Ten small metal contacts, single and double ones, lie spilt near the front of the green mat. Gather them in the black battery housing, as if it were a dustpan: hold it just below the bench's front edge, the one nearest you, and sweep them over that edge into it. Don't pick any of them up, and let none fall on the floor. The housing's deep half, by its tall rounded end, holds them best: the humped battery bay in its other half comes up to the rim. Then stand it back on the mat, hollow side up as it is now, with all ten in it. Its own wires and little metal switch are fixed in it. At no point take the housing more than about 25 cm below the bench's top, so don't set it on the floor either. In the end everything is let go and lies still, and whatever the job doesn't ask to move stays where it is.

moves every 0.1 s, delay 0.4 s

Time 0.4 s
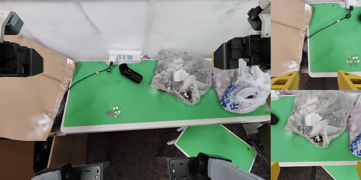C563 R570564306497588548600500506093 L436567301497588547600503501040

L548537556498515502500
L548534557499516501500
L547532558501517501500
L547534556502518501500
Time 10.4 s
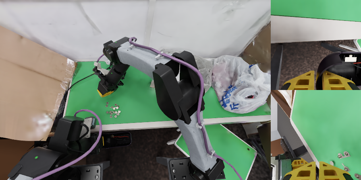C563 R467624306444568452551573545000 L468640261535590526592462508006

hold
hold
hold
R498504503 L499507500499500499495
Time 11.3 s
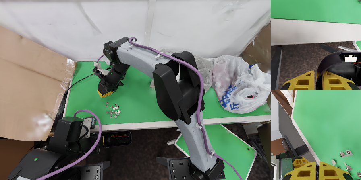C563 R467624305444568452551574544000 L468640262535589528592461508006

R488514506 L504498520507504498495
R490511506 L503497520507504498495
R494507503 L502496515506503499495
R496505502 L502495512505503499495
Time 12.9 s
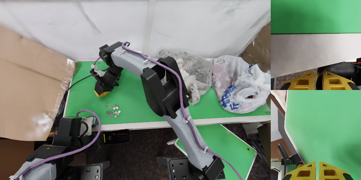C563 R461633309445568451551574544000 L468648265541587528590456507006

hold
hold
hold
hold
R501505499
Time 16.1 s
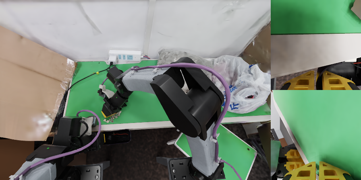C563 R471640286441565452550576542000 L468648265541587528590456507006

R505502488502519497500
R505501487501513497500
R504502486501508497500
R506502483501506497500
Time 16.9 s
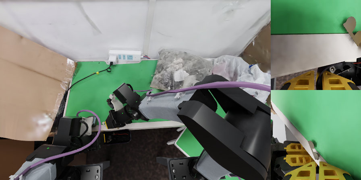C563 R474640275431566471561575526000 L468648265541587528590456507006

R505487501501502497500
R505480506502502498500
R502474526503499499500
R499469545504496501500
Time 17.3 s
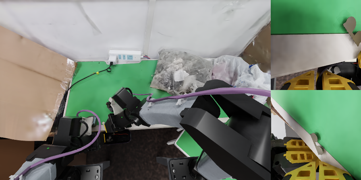C563 R474640272431566471562575524000 L468648265541587528590456507006

R499472565504490502500
R504485569501485500500
R510501554498484497500
R513506538496484497500
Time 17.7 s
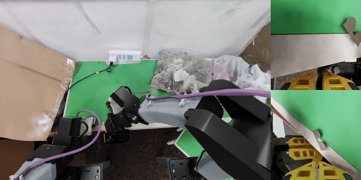C563 R473636274433568470564573523000 L468648265541587528590456507006

R514504520495488498500
R511502513495491499500
R510500501495494499500
R508499496496495500500
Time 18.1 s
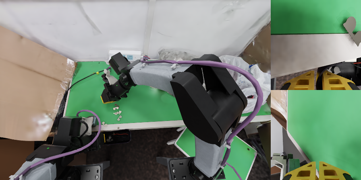C563 R469631303433569471560573533000 L468648265541587528590456507006

R508498492496497500500
R506498494497498501500
R505498496497498501500
R505497497498498501500
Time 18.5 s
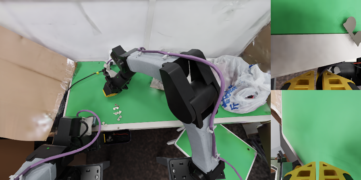C563 R470632310437569466559572536000 L468648265541587528590456507006

R504498498
R503498499
hold
hold
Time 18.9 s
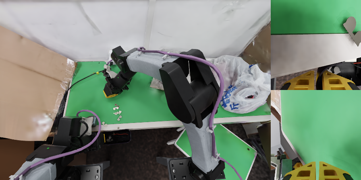C563 R471632308438569463559572536000 L468648265541587528590456507006

hold
hold
hold
R503500502500505500500 L501500498
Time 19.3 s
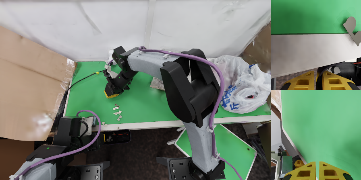C563 R472632308438568462558573536000 L468648265541587528590456507006

R506500503500510500500 L503500496
R509502504500515500500 L508501496
R509496505501518501500 L512501496
R504491510505514503500 L515502497
R499492513507510504500 L514502498
R497498511508506503500 L509502499499497500495
R498505505506505502500 L505503499499497500495
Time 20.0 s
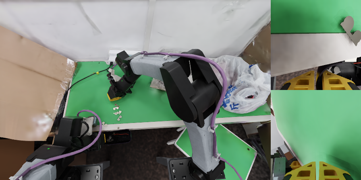C563 R475637306437568462563573527000 L469648265540587527590456506006

R499506501505504501500 L501503501499497500495
R499506500505503501500 L501502503
R498501499505503501500 L501502502
R500502497504503500500 L502501502
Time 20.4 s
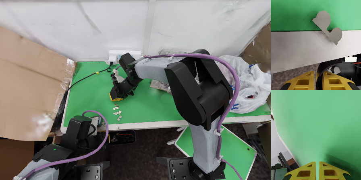C563 R476638307434568468564574523000 L473647265541587528590456505006

R502502490503503499500 L502500501
R504502484502502498500
R505502479502502497500
R505501476501502497500
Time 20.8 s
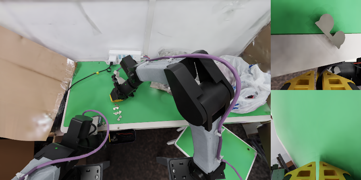C563 R476640307431566470562575524000 L473648265540588527590457507006

R504502475501502496500
R504502476501502496500
R503502478502502496500
R504502478502503496500
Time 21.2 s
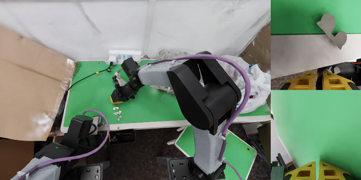C563 R477640304430565472560576525000 L473648265540588527590457508006

R504502478502503496500
R504502478502503495500
R503502478502503495500
R503503479502503496500
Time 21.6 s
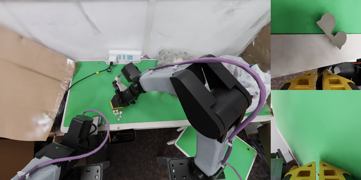C563 R478640297430565471560576525000 L474648265540588527590457508006

R504503479502503496500
R504503479503504496500
R504503479503504496500
R504503479502504496500
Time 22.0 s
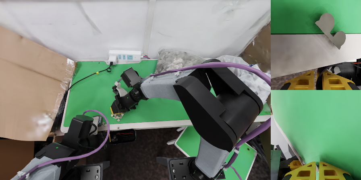C563 R478640290430565470560576524000 L474648265540588527590457508006

R504502480502504496500
R505502481502504496500
R505503479502503496500
R505503480503504497500
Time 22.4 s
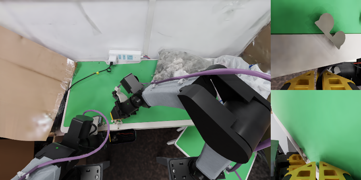C563 R479640284430565470560576525000 L474648265540588527590457508006

R505503480503504497500
R505503480503504497500
R503502485502504497500
R502502488502504497500
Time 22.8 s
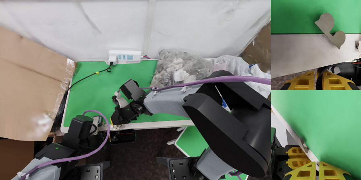C563 R479640278431565470561576524000 L474648265540587527590456508006

R501498494503504497500
R500494497503504497500
R500487504503504497500
R500481509504504498500
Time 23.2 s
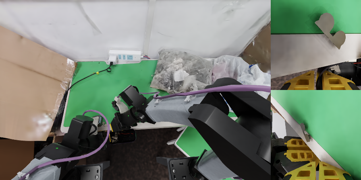C563 R480640272431565469561576525000 L474648265540587527590456508006

R506473528504504499500
R511468545506504500500
R515474556506503501500
R516483553504500501500
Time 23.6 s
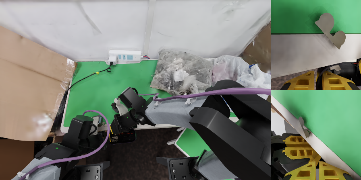C563 R480639270433567468563574523000 L474648265540587527590456508006

R511496536501497499500
R507507523499496498500
R505507507499496498500
R502503499499497499500
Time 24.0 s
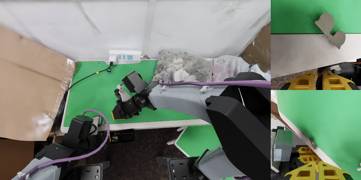C563 R482631286430567475564574522000 L474648265540587527590456508006

R501499497
R499498499
R499499500
hold
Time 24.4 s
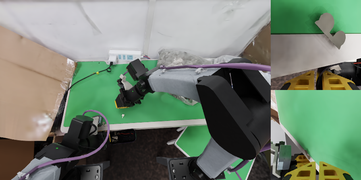C563 R484632296431568474564573523000 L474648265540587527590456508006

hold
hold
R499506502 L501500498
R499513504 L503500496
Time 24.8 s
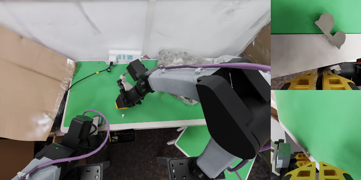C563 R484632295432568473564573523000 L474648265540587527590456508006

R500519502 L509500496
R499521500 L515501497
R499518498 L516502497497498500495
R501517495 L515503497496497500495
R502514491 L509503498496496501495
R502511489 L506501499497496500495
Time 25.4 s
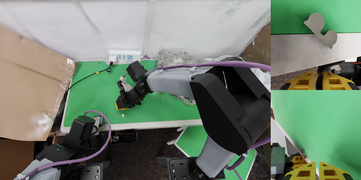C563 R484635295433568472565573522000 L476648266541587529590456505006

R502507485 L503499503498496500495
R503505482 L502499505498497500495
R503502479 L501500502497499500495
R505502476 L501499501497499500495
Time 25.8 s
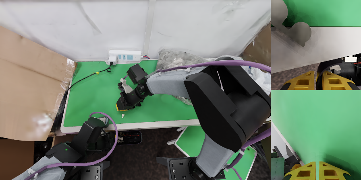C563 R485639294432568473564573523000 L480649265540587528590457505006

R505502474 L502497501
R505502476 L502497501
R505502477500502497500 L502497501
R505502477500502497500 L502497501
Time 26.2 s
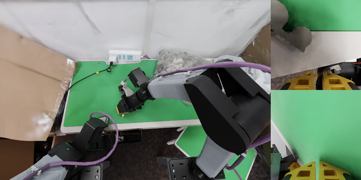C563 R485640291431567473562574525000 L480649265540587529590457506006

R505502478501503497500 L501498500
R505503479501503496500
R505503481501503496500
R505503482501504496500
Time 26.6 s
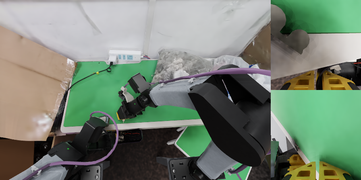C563 R486640284430566471561575525000 L481649266540587529590457506006

R506503482502504497500
R506503481502504497500
R504503485502504496500
R503503490502504496500
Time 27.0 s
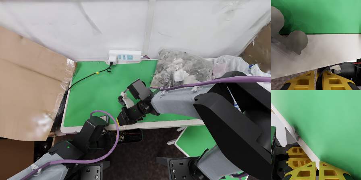C563 R486640278431566470561576525000 L481648266540588527590457507006

R502498495502504496500
R501493499502504497500
R501489503502504497500 L499500498
R502485506502504498500 L497500495
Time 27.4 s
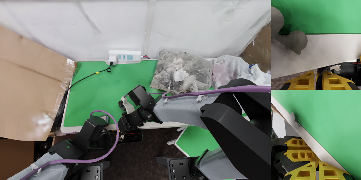C563 R486640272431566470561575525000 L481648266540588527590457507006

R497480513502504498500 L490500495
R492475520503504498500 L482501494
R482476525503503499500 L473503494
R477480526503503498500 L467505493501503503495
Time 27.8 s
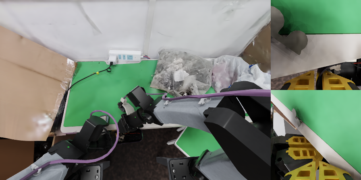C563 R486638271432566469562575524000 L481648266540587527590457508006

R474489525501503497500 L463506493502503504495
R473500523499504495500 L463507493502503504495
R474508520498504494500 L468507494503504504495
R473509520499503494500 L474505495504505504495
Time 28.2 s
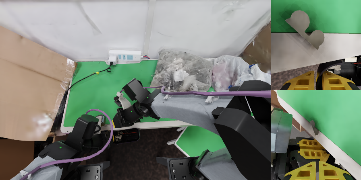C563 R481631276430566471560575526000 L477647265543587526588453510006

R479509523500504495500 L484504497504506504495
R484509525500504495500 L492503498503506503495
R492509521500504495500 L497502501502506502495
R497509519500504495500 L499501503502505501495
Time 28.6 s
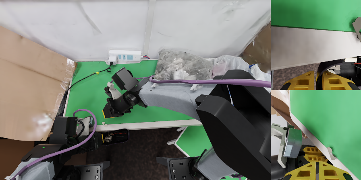C563 R471629285430565471560576526000 L466647264542587527588454513006

R501508512500503495500 L500501503502504501495
R503507508500503496500 L501500503503503501495
R504507506501503496500 L501500501502503501495
R504506505501503497500 L501500501502503500495
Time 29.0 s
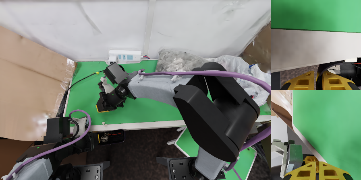C563 R465630291430565471560576526000 L462648264540588527589456511006

R503506505501503497500 L501500501502503500495
R503506505501503497500 L501500501502503500495
R503506505501503497500
R503505504501502498500
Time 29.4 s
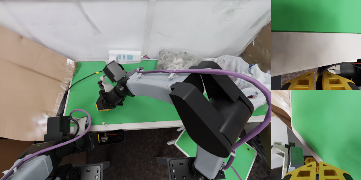C563 R464630292431566471561575525000 L462648264540588526589456511006

R502504503
R501503501
hold
hold
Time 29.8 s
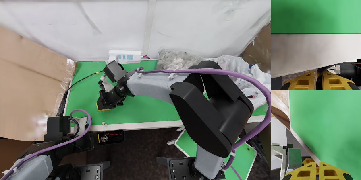C563 R465631293431567472562574525000 L462648264540588527590457509006

hold
hold
R499502491
R498504484 L501500500
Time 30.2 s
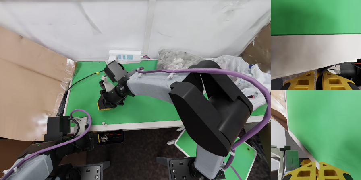C563 R465631293432568473563573525000 L462648265540588527590457507006

R499508483
R496507486
R493505492503499502500
R494507496503500503500
R495509495503500502500
R497512492
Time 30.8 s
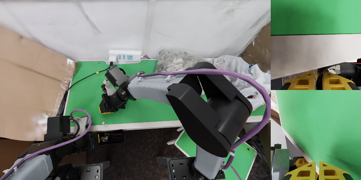C563 R467636290433569472566572522000 L462648265540588527590456507006

R496508490
R496504489
R498500487
R502500481
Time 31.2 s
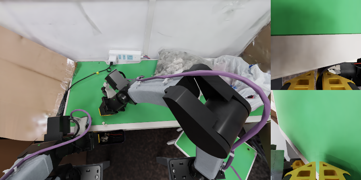C563 R466638289432569473565573523000 L462648265540587527590456507006

R505500476
R507501471
R507501471499498498500
R507501472499499498500
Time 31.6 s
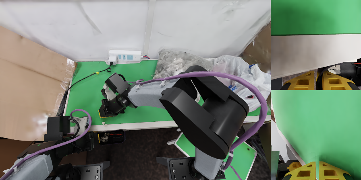C563 R466640287431568475563574524000 L462648265541587527590456507006

R506501472499499497500
R506502472499499497500
R505501472499499497500
R506501473499499497500
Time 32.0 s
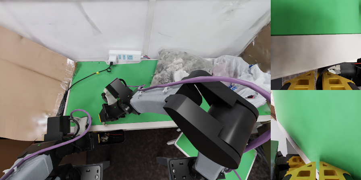C563 R466640282430567475562575524000 L462648265541587527590456507006

R505501476499499497500
R504501480499500497500
R502497485499500497500
R501493488499500497500
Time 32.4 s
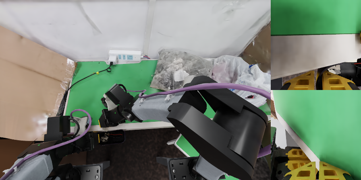C563 R467640276430566475562575525000 L462648265541587527590456507006

R501487494499499497500
R502481498
R504474515
R504468532
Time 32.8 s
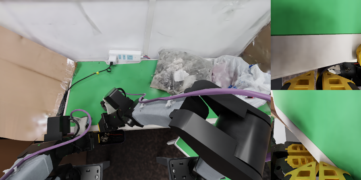C563 R467640273430567475562574525000 L462648265541587527590456507006

R506466553502499502500
R510470562502497503500
R510484553500494502500
R510498540497492500500
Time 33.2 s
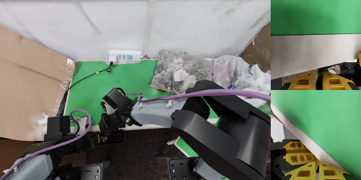C563 R468639274433570473566572522000 L462648265541587527590456507006

R506503522496491500500
R502500513496492501500
R499494503497493502500
R498492497498494503500
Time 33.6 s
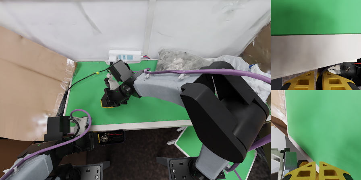C563 R469631299430569481566572522000 L462648265541587527590456507006

R498491494498494503500
R498491494498495503500
R497491495499496503500
R497492496499496504500
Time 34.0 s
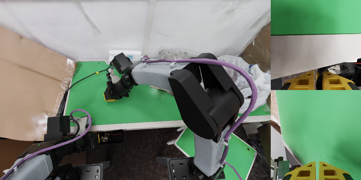C563 R470634305433570477567571522000 L462648265541587527590456507006

R497493497499497503500
R498494498500498503500
R499496499
hold
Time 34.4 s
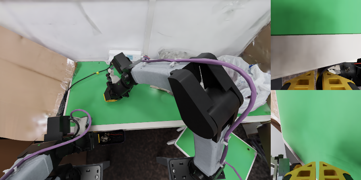C563 R470633304433570475566571523000 L462648265541587527590456507006

hold
hold
hold
R506491501500500500540 L500496497
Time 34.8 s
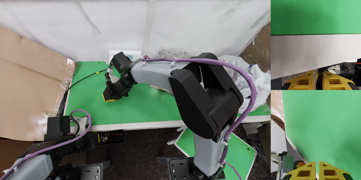C563 R470632304432568473564573524000 L462648265541587527590456507006

R511482503500500500540 L500492493
R521467504500500500540 L500476492500500504495
R527451505501500500521 L500462490498500507495
R536441505504501497513 L499450491496500511495
R543438503507501493500 L496445490493498513495
